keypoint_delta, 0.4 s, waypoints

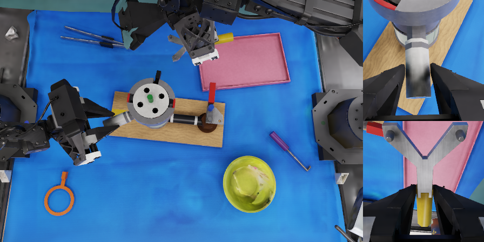R 61 455 266, 31 95 6, -20 0 98, 16. L -136 529 112, 68 68 28, 37 0 -93, 24. Camera 668, 3 98 21, 100 -3 0

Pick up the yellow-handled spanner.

R468554546497499521501499488 L500500500491500522509500477
